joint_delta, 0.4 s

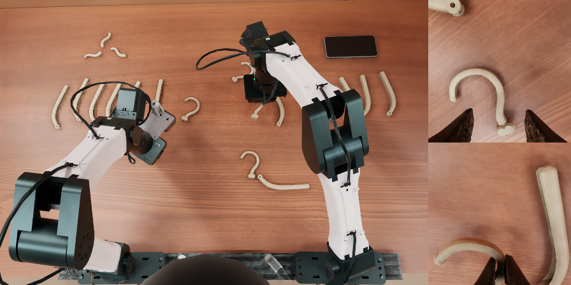R joints 21 137 111 -65 1 17, 427 -93 36, -1 -1 -100, 6 -100 1, 8. L joints -8 94 48 -33 6 28, 295 193 42, 18 -14 -97, -59 -81 1, 39. Camera 13 11 930, 31 3 -95, 0 -100 -3

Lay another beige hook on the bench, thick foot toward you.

R471399409519499467492 L597525593443497560501
